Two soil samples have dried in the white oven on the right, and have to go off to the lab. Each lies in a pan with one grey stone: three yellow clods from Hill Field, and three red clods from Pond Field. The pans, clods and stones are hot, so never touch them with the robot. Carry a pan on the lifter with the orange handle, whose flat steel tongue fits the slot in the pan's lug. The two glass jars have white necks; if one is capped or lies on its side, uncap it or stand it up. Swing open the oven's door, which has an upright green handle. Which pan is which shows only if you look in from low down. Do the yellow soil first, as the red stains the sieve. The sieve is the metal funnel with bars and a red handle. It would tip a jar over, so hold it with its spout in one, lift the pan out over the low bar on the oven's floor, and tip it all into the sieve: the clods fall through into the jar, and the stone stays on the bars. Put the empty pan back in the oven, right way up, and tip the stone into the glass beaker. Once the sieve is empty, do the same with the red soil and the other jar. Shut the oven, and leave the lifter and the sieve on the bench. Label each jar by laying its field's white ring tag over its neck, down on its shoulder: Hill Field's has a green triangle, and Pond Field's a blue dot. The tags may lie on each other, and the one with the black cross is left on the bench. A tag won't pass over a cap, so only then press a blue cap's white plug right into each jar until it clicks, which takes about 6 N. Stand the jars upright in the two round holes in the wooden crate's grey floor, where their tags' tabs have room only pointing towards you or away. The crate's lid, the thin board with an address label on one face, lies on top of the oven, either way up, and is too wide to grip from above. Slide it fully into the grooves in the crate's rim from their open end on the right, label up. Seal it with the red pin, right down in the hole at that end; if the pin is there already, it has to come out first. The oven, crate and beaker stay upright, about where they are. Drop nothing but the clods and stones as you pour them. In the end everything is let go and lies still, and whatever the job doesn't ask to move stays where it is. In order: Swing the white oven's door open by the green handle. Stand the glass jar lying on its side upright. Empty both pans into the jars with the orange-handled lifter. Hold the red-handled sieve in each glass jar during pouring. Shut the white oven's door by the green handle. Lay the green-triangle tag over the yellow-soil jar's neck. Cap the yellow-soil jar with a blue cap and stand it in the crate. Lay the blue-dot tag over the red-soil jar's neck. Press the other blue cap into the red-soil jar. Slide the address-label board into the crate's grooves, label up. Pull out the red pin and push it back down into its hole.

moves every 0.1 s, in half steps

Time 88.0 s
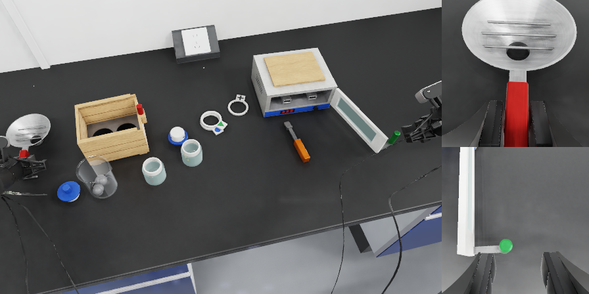C555 R615662379483583554587486548033 L377687367491561579599497514016

R495532485488480526500
R479516485491486521500
R470506485492490519500
R468502487492492517500
R468502487492494517500
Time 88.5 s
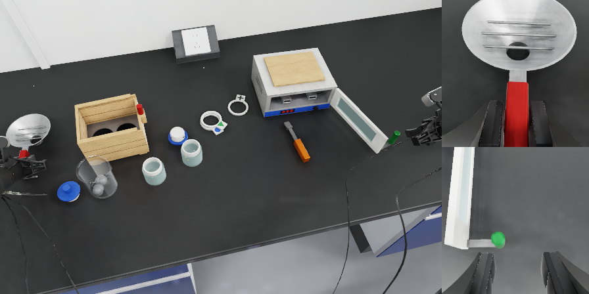C555 R617664379479583552585489552033 L377687367491561579599497514016

R469504485492494517500
R472504486493494515500
R480504489495496511500
R488502491496498507500
R495502495
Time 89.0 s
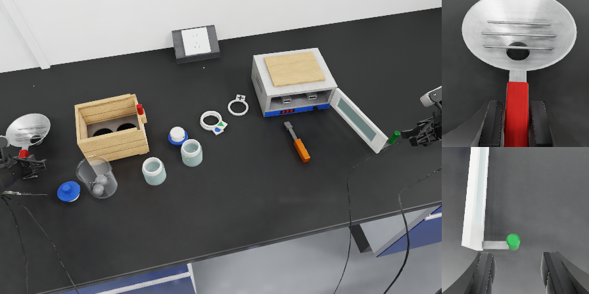C555 R614664378473583549584496554033 L377687367491560579599497514016

R497502495
hold
hold
hold
R491524512
R482548525
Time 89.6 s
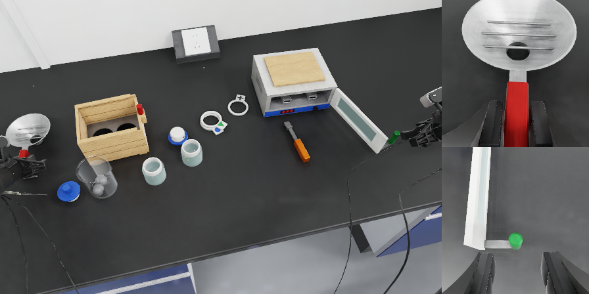C555 R613665378472583549584497554033 L377687367491560579599497514016

R477560532
R477558538502498498500
R483546531
R487536522502498498500
R491520512
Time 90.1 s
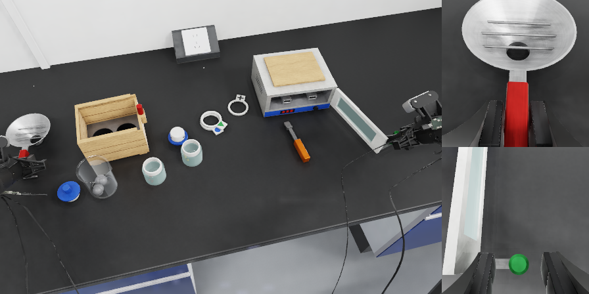C555 R610675383470582548584499554033 L377687367491560579599497514016

R494508507
R497502503
R497500503
R497500503
R497500503
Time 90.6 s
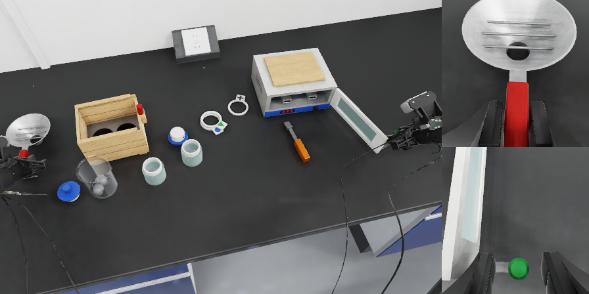C555 R609676384470582548584498554033 L377687367491560579599497514016

hold
hold
hold
hold
R500500500500500500473
R500500500500500500473
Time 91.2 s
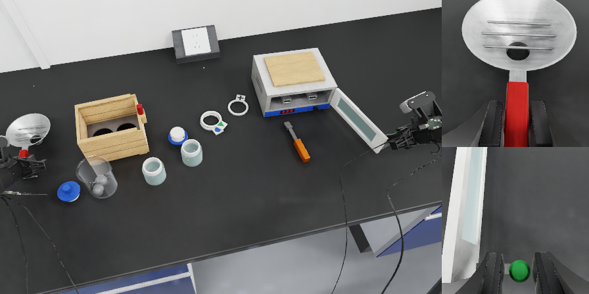C555 R609676384471582548584498554020 L377687367491560579599497514016

R500500500500500500487
R500500500500500500492
R500500498500500500492
R500500500500500500492
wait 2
R474496480500502500490
R447494462502506498490
R419496451502508500490
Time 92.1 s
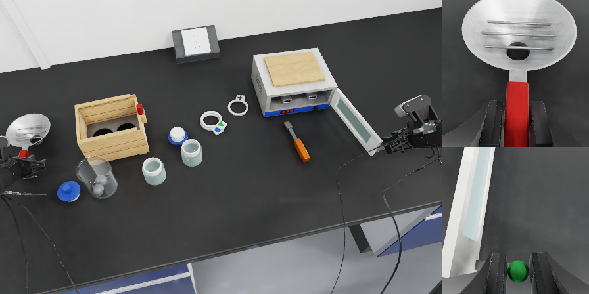C555 R604676380472582549585498552015 L377687367491560579599497514016

R404496450502508500490
R396496461502508500490
R392496470502510500490
R393496483500510498490
R393496491500508498490
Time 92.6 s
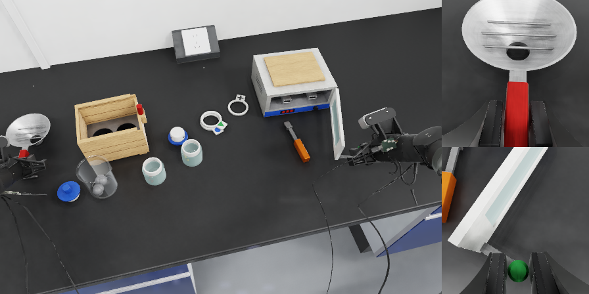C555 R581676373474582551588498548015 L377687367491560579599497514016

R394498505500508498490
R392498517502508498490
R393498530502510498490
R395496540502510498490
R395496551500508498490
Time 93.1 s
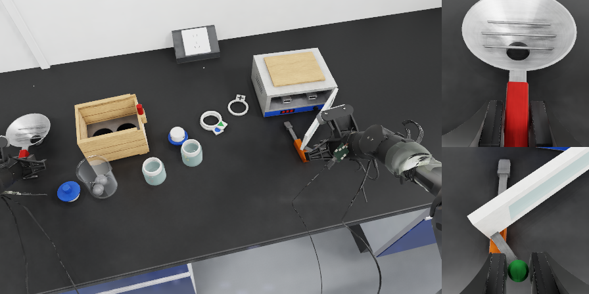C555 R559676377478582552591498542015 L377687367491560579599497514016

R397498557498508498490
R407496570501510496490
R413496577503510497490
R429494583503510497490
R438494585503508497490
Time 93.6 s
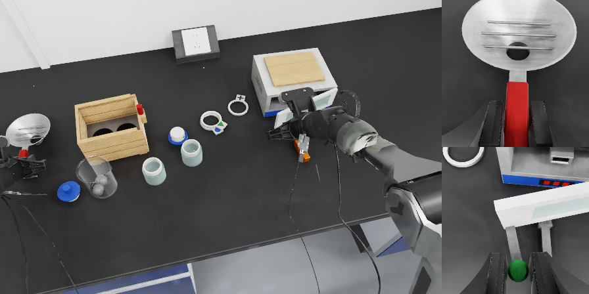C555 R540676391482583552593498535015 L377687367491560579599497514016

R455494574503508497490
R468494561503506497490
R477496550504506499490
R480496545504506499490
R487496530504504499490
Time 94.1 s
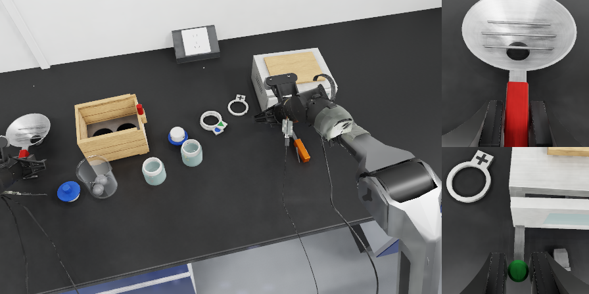C555 R534676401483583553595499532015 L377687367491560579599497514016

R494496519504504499490
R497498512
R498498510
R498498510
R498498510
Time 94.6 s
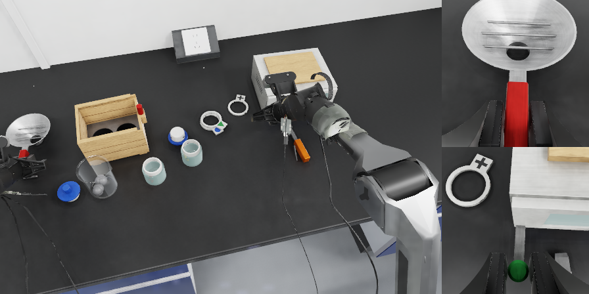C555 R534676403484583553595499531015 L377687367491560579599497514016

R498498508
R498498508
R498496508
R498498508
R498498508
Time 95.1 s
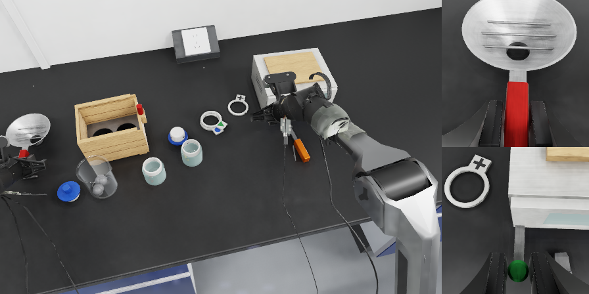C555 R534676403485583553596499530015 L377687367491560579599497514016

R498498508504496499519
R499498506504496499519
R498494508506498499513
R500478508508498502500
R502476509508498502500
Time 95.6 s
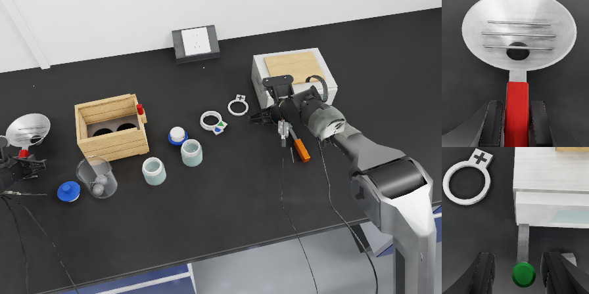C555 R533679403485584552595499530033 L377687367491560579599497514016

R505478505
R502482502
R504458482
R508436463501500504500
R484410462505486505511
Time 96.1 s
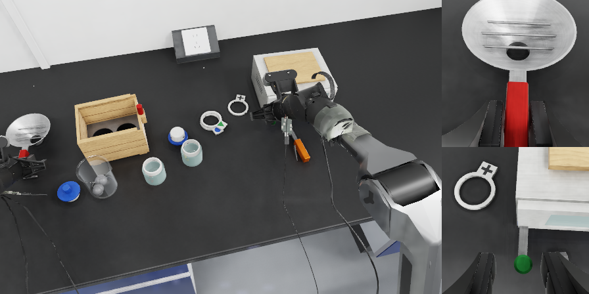C555 R533670401482581556595499532036 L377687367491560579599497514016

R460398469509470506511
R427436486511450505505
R406470500511438505500
R394524507510432502500
R390572509504432501500
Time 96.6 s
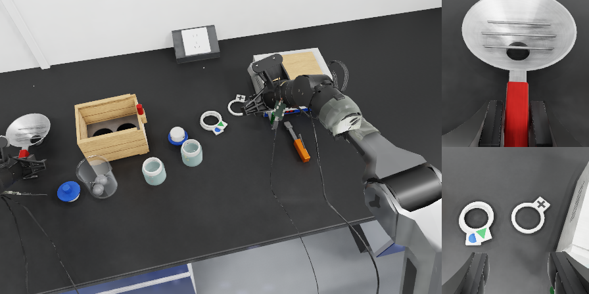C555 R518659398460575553577497563043 L377687367491560579599497514016

R405598504500444502500
R420600501497454503500
R441578499497468503500
R455556500498476502500
R472528498497486503500
